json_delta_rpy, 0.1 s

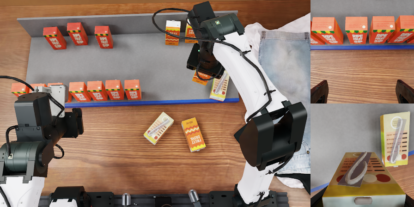R 382 -138 166, 9 -5 -99, -39 -92 1, 49. L 239 251 212, 58 0 -81, 1 -100 1, 69. Camera 38 2 901, 31 1 -95, -1 -100 -2

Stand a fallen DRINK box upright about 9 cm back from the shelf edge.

{"right": {"position": {"x": 13.3, "y": 3.8, "z": -10.1}, "rotation": {"roll": -0.1, "pitch": -0.5, "yaw": 4.1}, "grip": 0.46}, "left": {"grip": 0.73}}
